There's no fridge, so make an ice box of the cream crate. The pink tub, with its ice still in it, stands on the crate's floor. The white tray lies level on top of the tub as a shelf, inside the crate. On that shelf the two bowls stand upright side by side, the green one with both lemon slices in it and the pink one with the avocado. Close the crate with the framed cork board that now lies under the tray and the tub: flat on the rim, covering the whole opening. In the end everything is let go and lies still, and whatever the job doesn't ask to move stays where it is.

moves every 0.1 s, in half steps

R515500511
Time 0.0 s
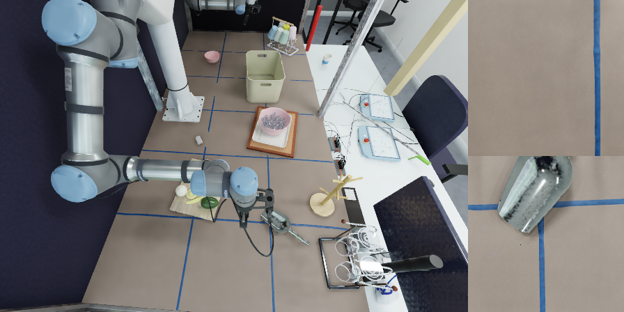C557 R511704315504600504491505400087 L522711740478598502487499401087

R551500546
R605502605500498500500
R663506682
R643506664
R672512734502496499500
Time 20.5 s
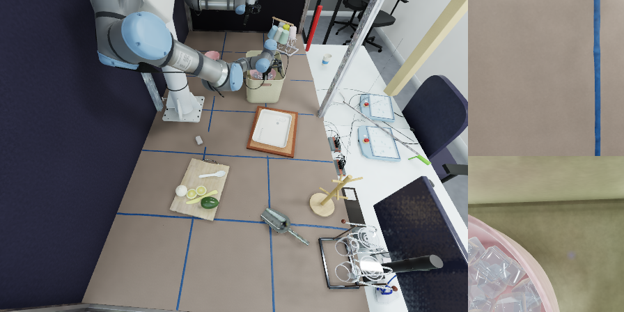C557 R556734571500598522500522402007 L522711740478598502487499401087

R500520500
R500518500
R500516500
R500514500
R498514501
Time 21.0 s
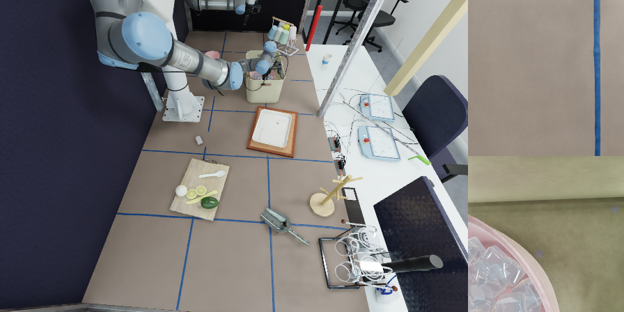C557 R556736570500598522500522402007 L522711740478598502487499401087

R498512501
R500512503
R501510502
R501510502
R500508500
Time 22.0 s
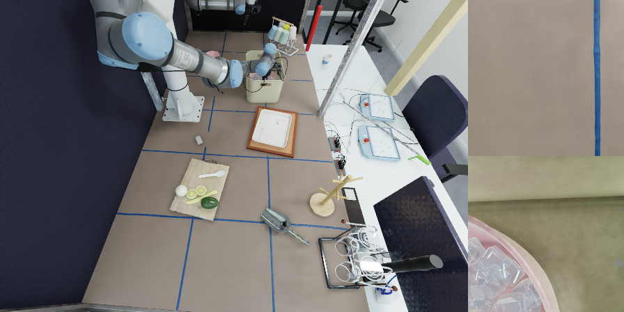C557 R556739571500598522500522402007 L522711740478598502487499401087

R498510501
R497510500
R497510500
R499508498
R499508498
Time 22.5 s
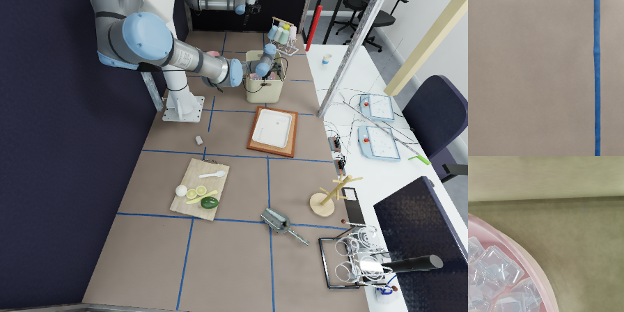C557 R556740571500597522500522403007 L522711740478598502487499401087

R499506498
R499506498
R497504497
R496504498
R497504500
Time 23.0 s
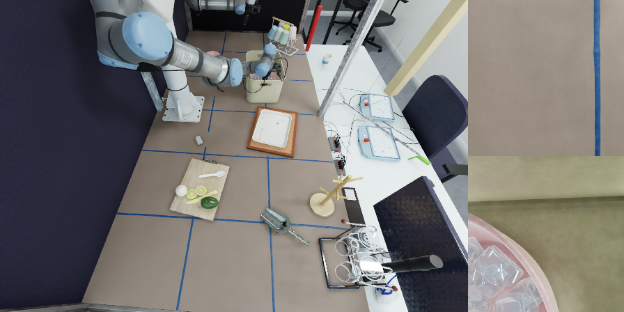C557 R556740571500597522500522403007 L522711740478598502487499401087

R496504498
R497504497
R499504496
R499504496
R499504496
R499504496
R499504496500502500517
R500504497500502500517
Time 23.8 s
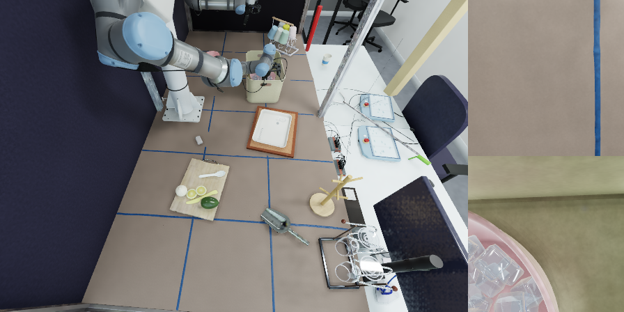C557 R556740571500597522500522403007 L522711740478598502487499401087

R502502496500502500517
R503502497500500500517
R503498500500500500510
hold
R501496502
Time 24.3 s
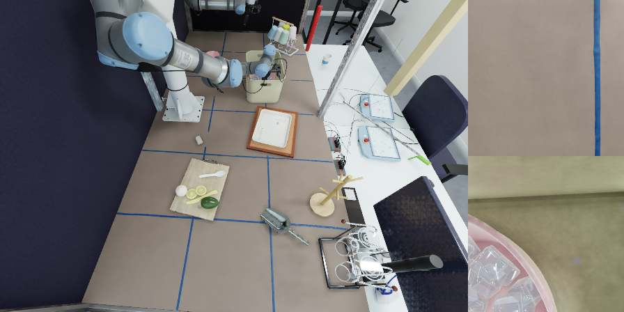C557 R556741570500598522499522402024 L522711740478598502487499401087

R503494503
R501494504
R501494504
R503494503
R501496502
R502486499
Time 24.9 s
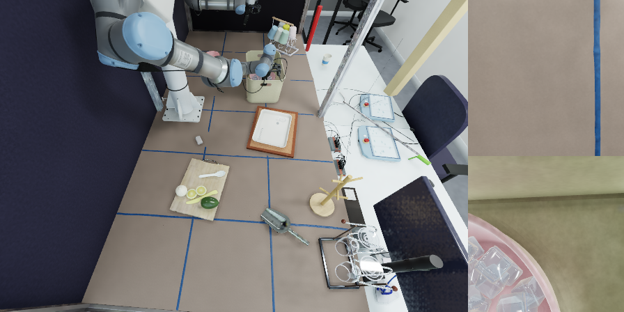C557 R556740571500598522499522402024 L522711740478598502487499401087

R501476494
R500468490
R499470483
R499466483
R499464486
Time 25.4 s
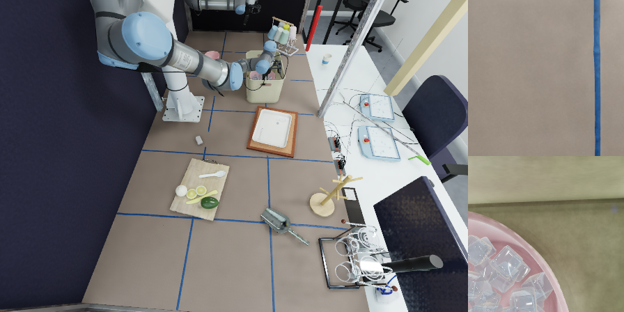C557 R556734571500597523499523403024 L522711740478598502487499401087

R499462486
R499462486496500501500
R498462488
R498462488
R500462490
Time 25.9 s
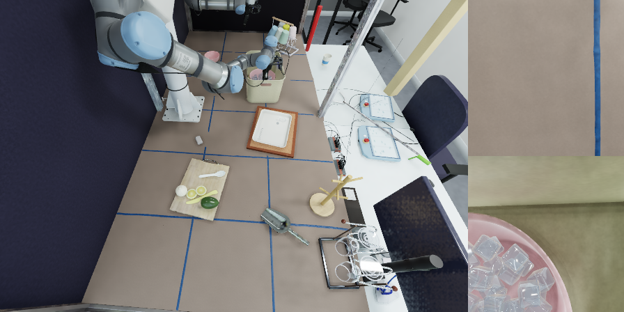C557 R556727570500598522500522402024 L522711740478598502487499401087

R498462491496502501500
R498462491
R498462491494502499500
R499460493493500501500
R501462492493500501500
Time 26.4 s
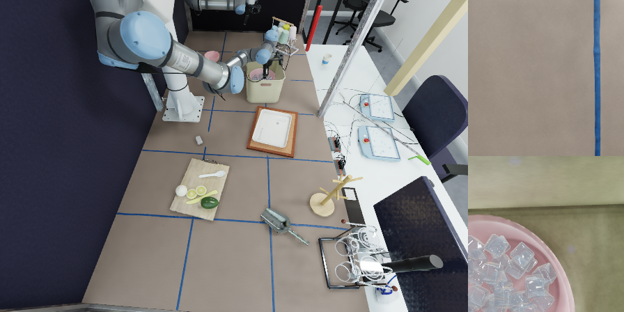C557 R556721570500598520499520402024 L522711740478598502487499401087

R501462492494500499511
R500456497496500501511
R500454497496500501511
R500456497496500501511
R499454498
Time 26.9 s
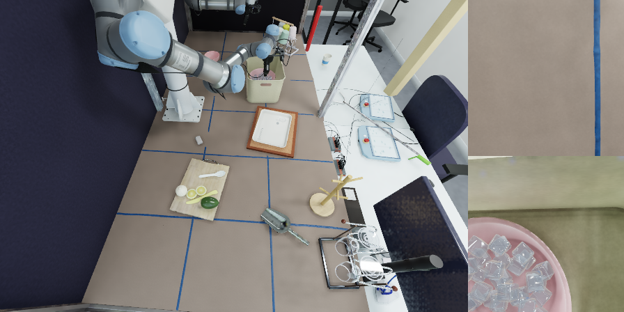C557 R556714569500598517499517402035 L522711740478598502487499401087

R499454498
R499452498497500500500
R499454498494500499500
R499454498
R499454498
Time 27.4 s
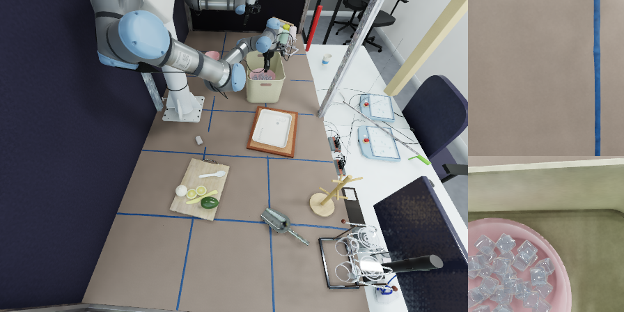C557 R556707569500599516499516401035 L522711740478598502487499401087

R500454497
R500456497496500501500
R500466497
R499478498
R499488498
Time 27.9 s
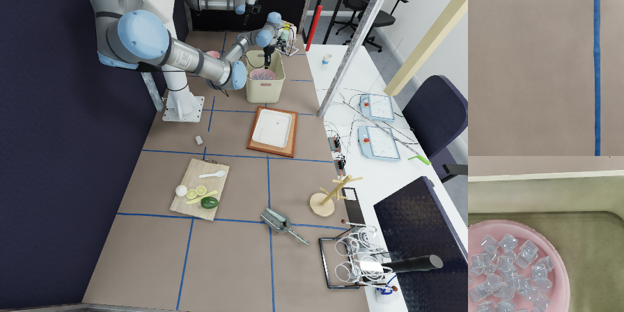C557 R556701569500599514499514401035 L522711740478598502487499401087

R499496498
hold
hold
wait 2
R504504483500504497500
R513508443499510496500
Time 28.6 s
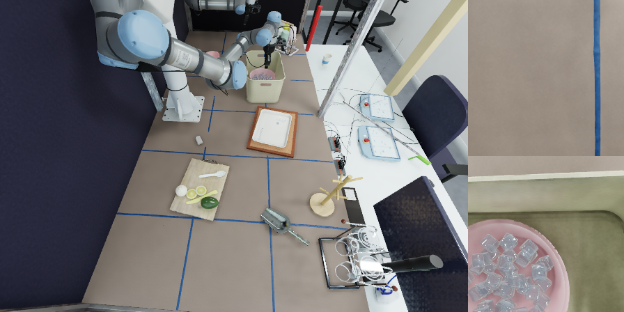C557 R556700569500599514499514401035 L522711740478598502487499401087

R520514383499518493500
R523520320498526491500
R517514279498530488500
R508508271498532488500
R500502303498526491500
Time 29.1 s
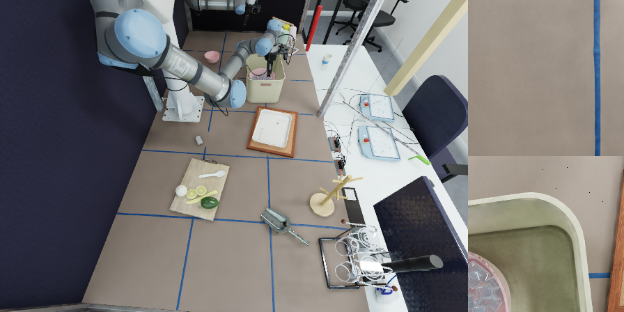C557 R559701544506599513488514402035 L522711740478598502487499401087

R495500359498518494500
R496500413500512497500
R496502451499506498500
R500504474
R500506484
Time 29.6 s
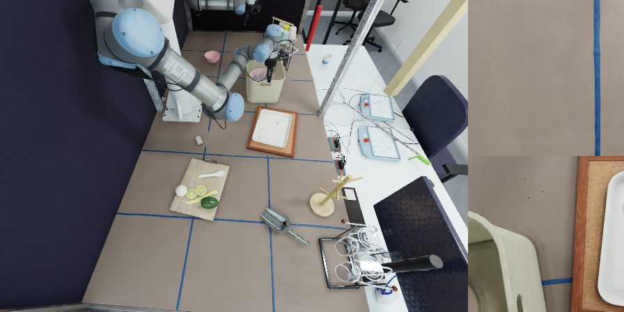C557 R558701531509599512482514403035 L522711740478598502487499401087

R502506490
R502506493
R502504496
hold
hold
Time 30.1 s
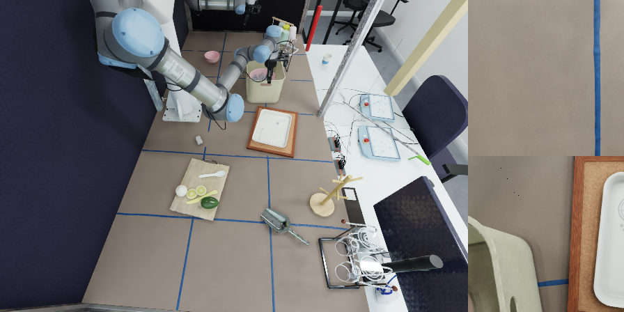C557 R558701530509599512482513403035 L522711740478598502487499401087

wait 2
R503512485
R513544435500504500500
R523590359500506497500
R529634274500510497500
R523614302500508497500
R516634243500510497500
